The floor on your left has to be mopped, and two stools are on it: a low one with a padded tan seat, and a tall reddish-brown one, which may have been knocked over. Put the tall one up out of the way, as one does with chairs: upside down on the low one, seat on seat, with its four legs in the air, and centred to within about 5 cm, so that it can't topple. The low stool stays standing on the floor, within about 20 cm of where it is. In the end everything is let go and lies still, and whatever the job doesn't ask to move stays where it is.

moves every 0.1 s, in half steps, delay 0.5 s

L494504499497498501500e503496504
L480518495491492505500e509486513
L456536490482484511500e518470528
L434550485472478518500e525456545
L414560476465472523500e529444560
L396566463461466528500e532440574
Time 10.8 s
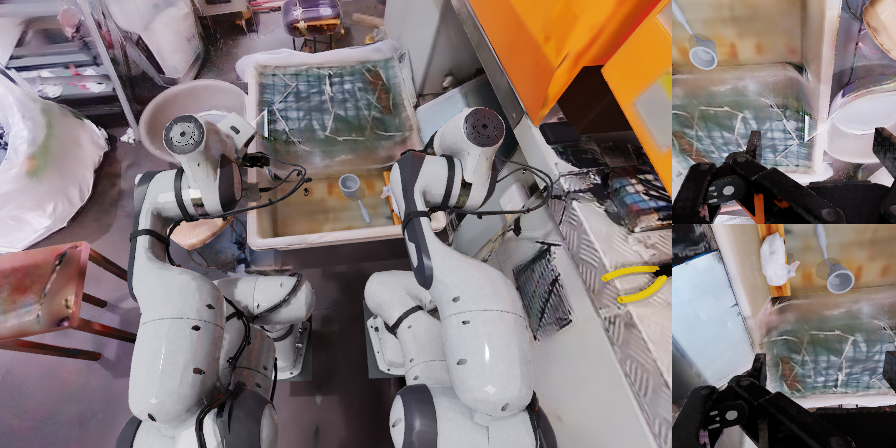C563 R563678388499588548400501496088e551635238 L443680384500588548400504493088e459635234

L383568448456460533500e530438587
L374564435453458535500e524438604
L365556426451458539500e513438619
L362546418449460543500e502446629
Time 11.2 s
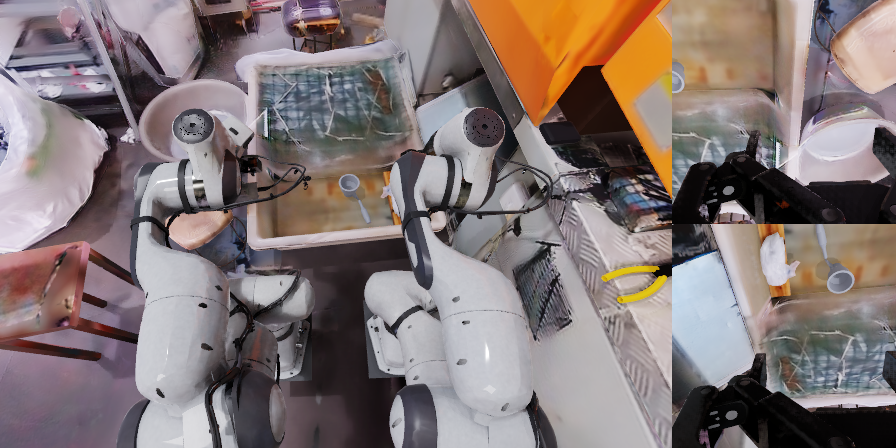C563 R563678388499588548400501496088e551635238 L433688380487593533402493481088e463629241

L362536413449464547500e488456635
L367526416451468548500e474466640
L372522420455474550500e460478638
L375518427458480549500e445492633
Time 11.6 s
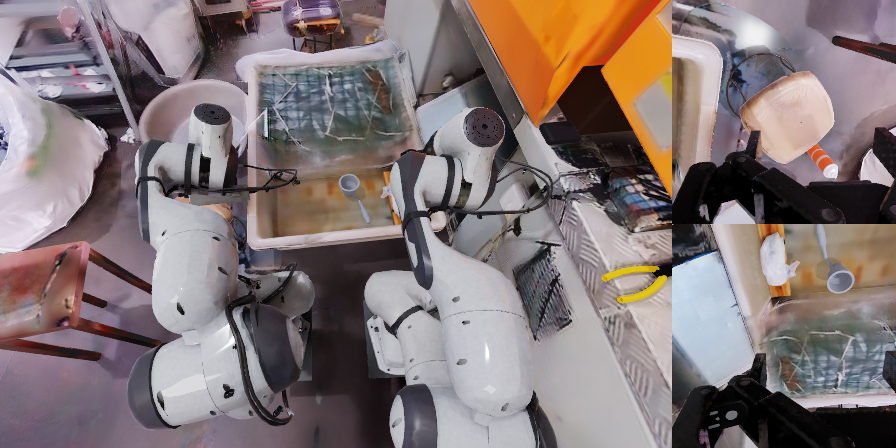C563 R563678388499588548400501496088e551635238 L409703368461592494416462462088e467617259

L385518440461488546500e431504624
L394520453465494541500e423516614
L402524463472502537500e419526597
L413532473478506534500e417534583
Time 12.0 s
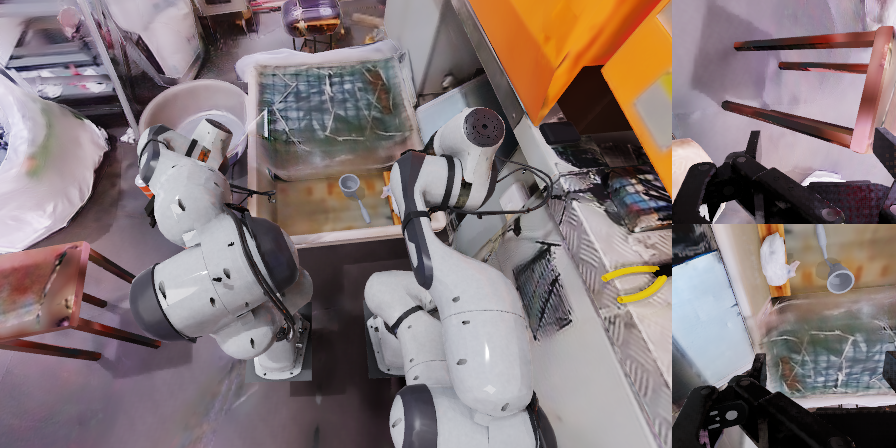C563 R563678388499588548400501496088e551635238 L377711346440560448450420466088e462608289

L423538480482510529500e418538568
L435540487487510523500e420540553
L450540494492512518500e434538542
L463534498495510515500e449532529
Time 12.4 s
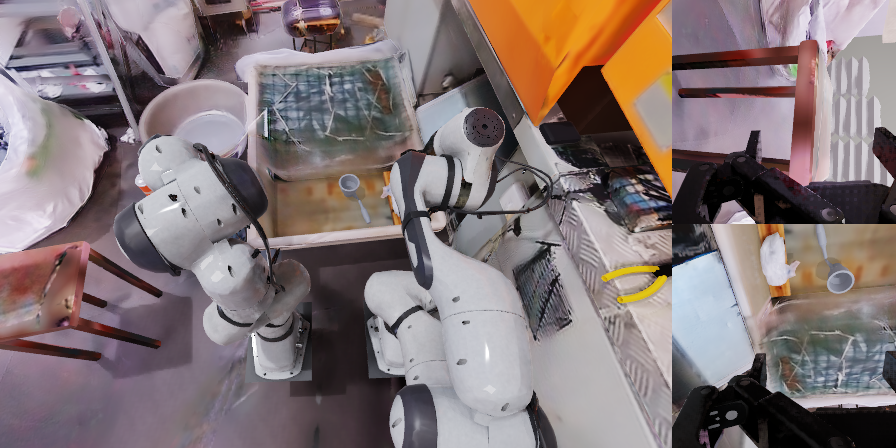C563 R563678388499588548400501496088e551635238 L357715335431528433475404485088e450610310

L472526498498508510500e460526519
L484518501497506505500e475516511
L492504503e493504501
hold
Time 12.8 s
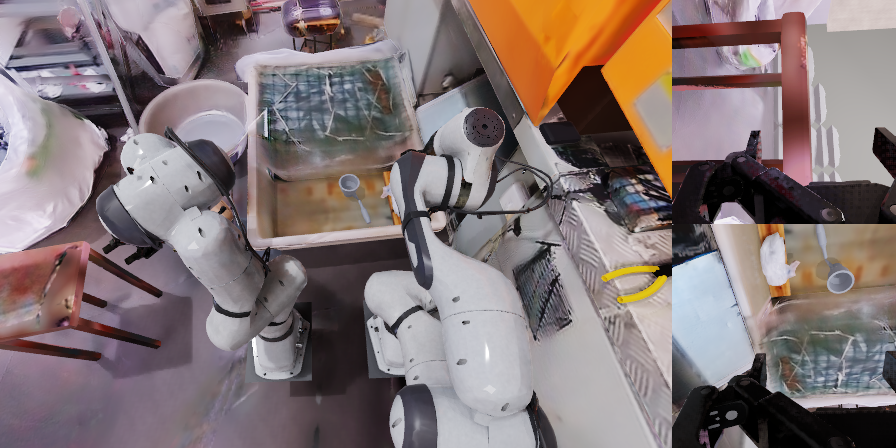C563 R563678388499588548400501496088e551635238 L343723331423506436494400498088e435617323

hold
hold
hold
L483498485
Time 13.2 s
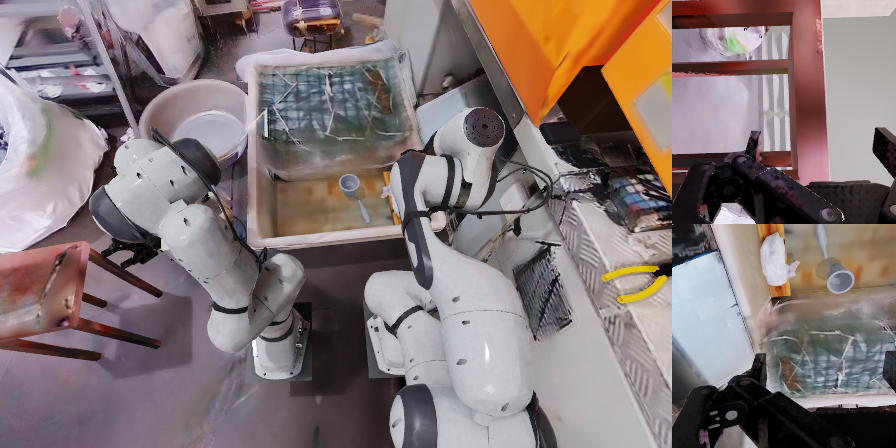C563 R563678388499588548400501496088e551635238 L338727330420500440500400500088e428621327

L466498469
L455498455
L457500456503498499500
L460498464
L459498465
L473500478
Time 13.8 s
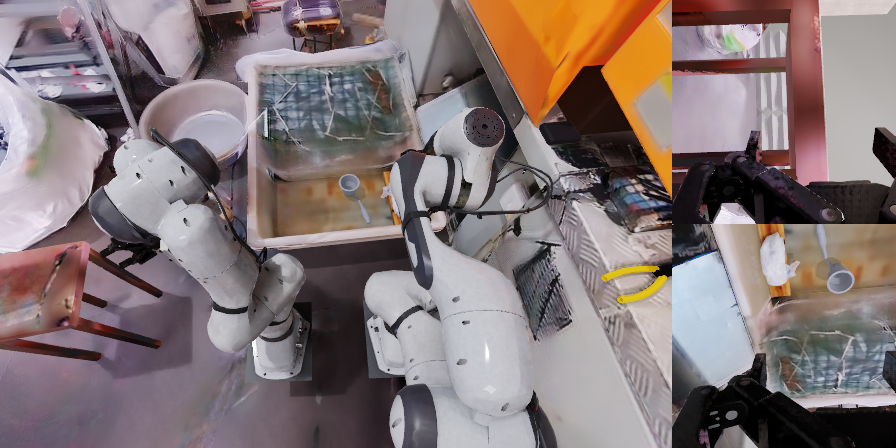C563 R563678388499588548400501496088e551635238 L336727329420499440501400501088e427621327

L475502482499500497492
L475502486498502499492
L470504479500500500494
L479506484
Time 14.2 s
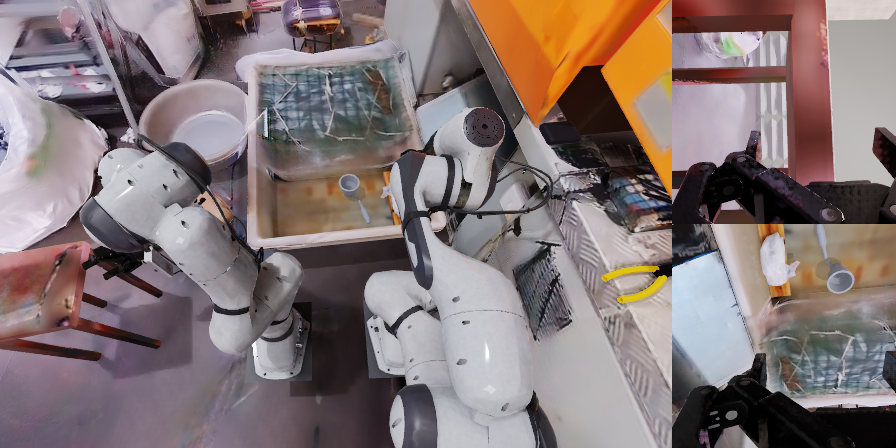C563 R563678388499588548400501496088e551635238 L327726320421499439501400500088e425621323

L484502492501500498493
L487500494501502498493
L485502489501500498492
L485500489
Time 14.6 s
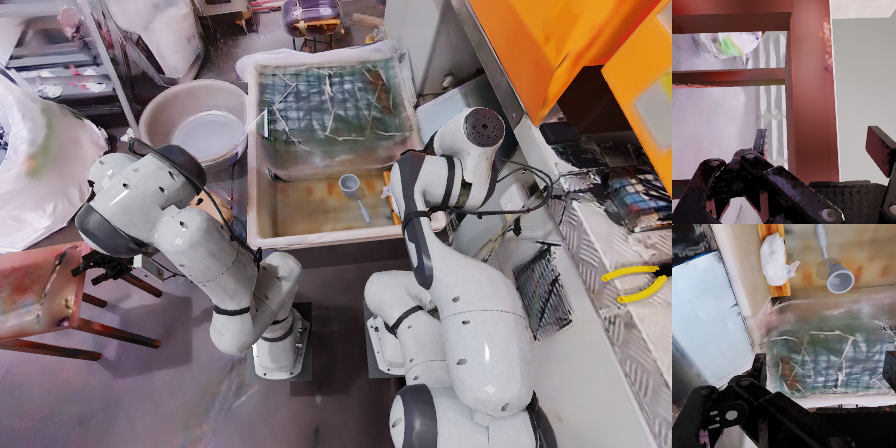C563 R563678388499588548400501496088e551635238 L322726316420499439500400500080e423621322

L486500491
L486502491
L490504493
L495504497500500500460
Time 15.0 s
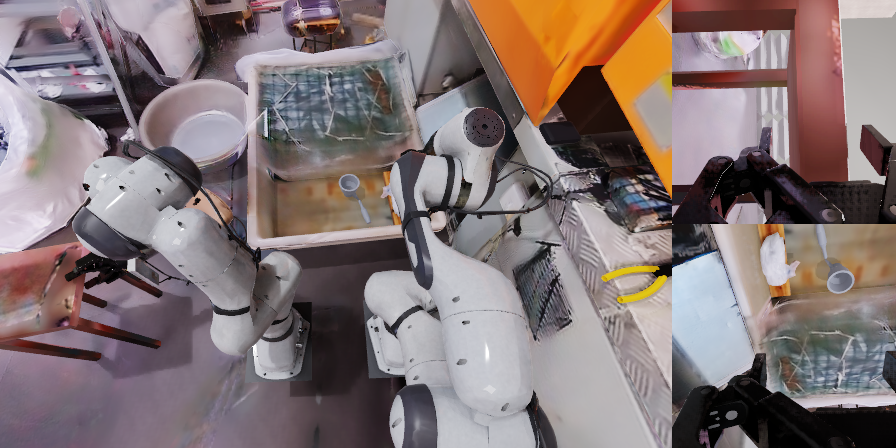C563 R563678388499588548400501496088e551635238 L319727314420500439500400500073e422622321

L497502501500500500460
L497502501500500500460
L497500501500500500460
L500502500500500500460
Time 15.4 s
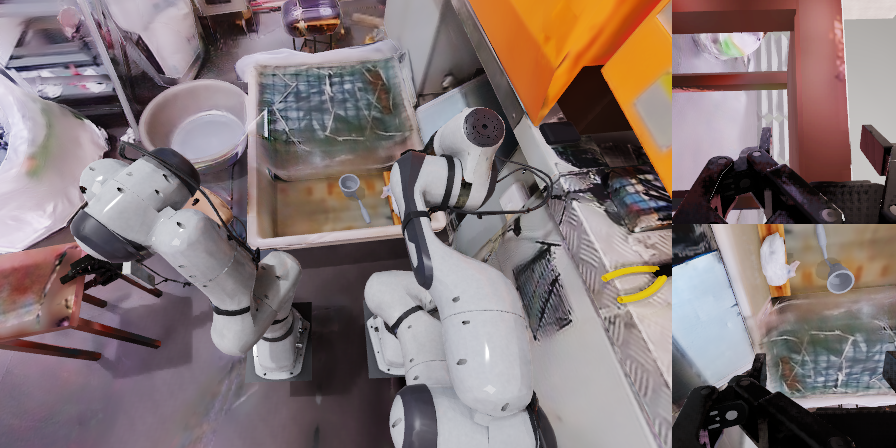C563 R563678388499588548400501496088e551635238 L317726312421500439500400500072e421622320

L500506500501500498461
L500508500501500498463
L500508500501500498463
L500508500501500498463
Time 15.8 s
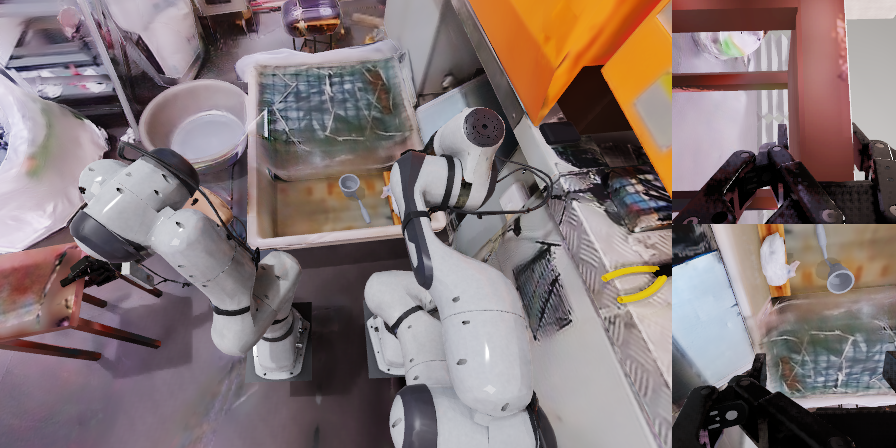C563 R563678388499588548400501496088e551635238 L316726312421500439500400500045e421622320

L500508500
L500508500
L500508500
L500508500
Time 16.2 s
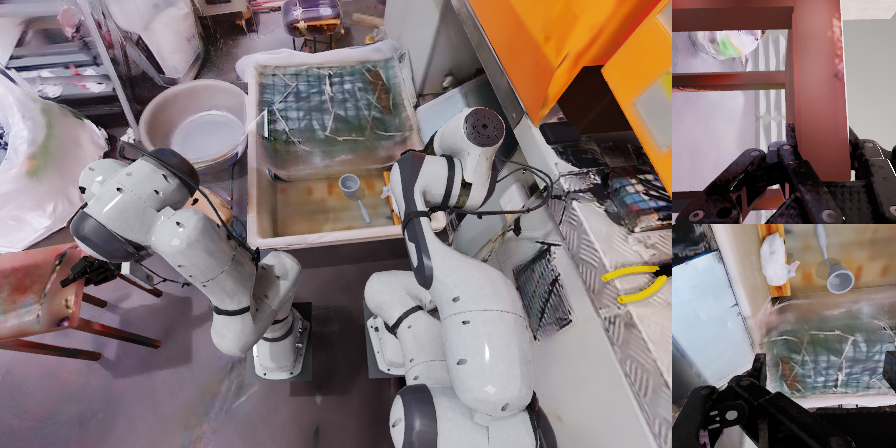C563 R563678388499588548400501496088e551635238 L316726312421499439501400500038e421622320

L500508500
L500508500
L500508500
L500508500
L500508500
L500508500
L500508500
L500508500
L500488496500500496490
L501470494501498494490
L501446483503494488490
L502424472503490488490
L503424460503486488490
L503436451502482486490
L505450443503478484490
L505446438503476484490
L506450435506476483490
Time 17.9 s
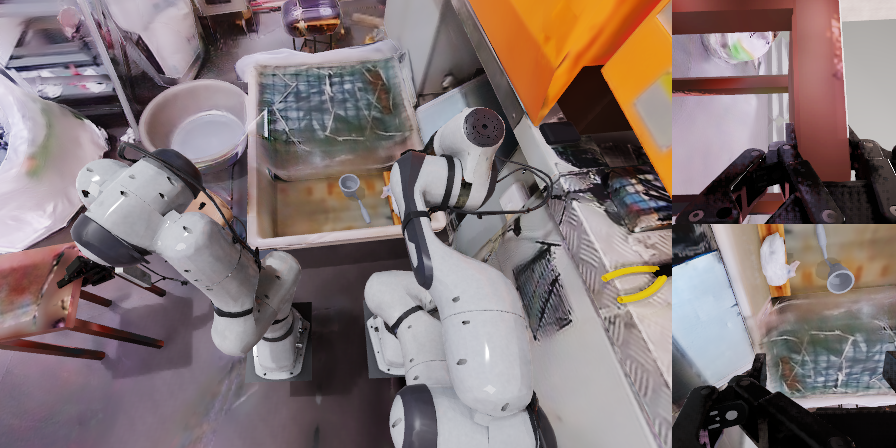C563 R563678388499588548400501496088e551635238 L316722310422507437493400498038e425618316

L508454435506476483490
L511464434508474484490
L512466433508472484490
L513472433509472485490
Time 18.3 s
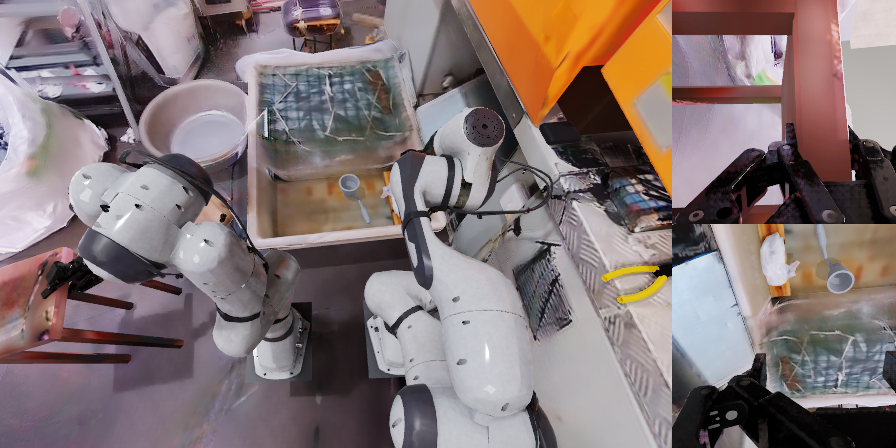C563 R563678388499588548400501496088e551635238 L318714300433520429480402492038e434613309

L515474434511474485490
L517482435511474485490
L521486437511474485490
L521492437511474485490
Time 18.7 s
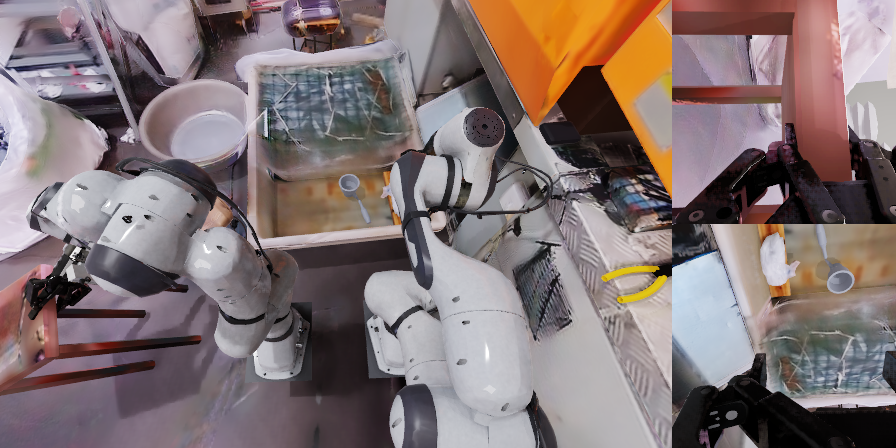C563 R563678388499588548400501496088e551635238 L321710286451534420468407480038e438611304

L521494437512474488490
L522500438512474488490
L523504442512474488490
L525510446515476487490
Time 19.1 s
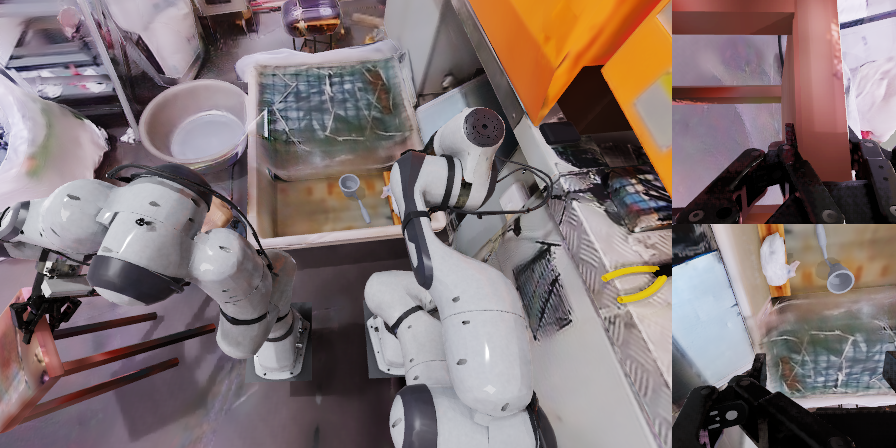C563 R563678388499588548400501496088e551635238 L325710272472547417462415464038e438611301

L525512446514476489490
L527512446515476492490
L526516448515476492490
L526522455515476492490
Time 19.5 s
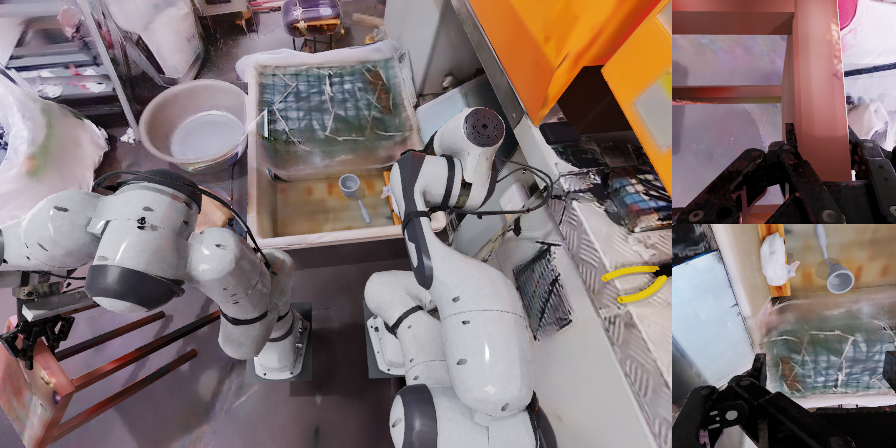C563 R563678388499588548400501496088e551635238 L330714260493558419463423448038e436611299

L526522455515478492490
L526524455516478494490
L527526455518478495490
L528528458516480494490
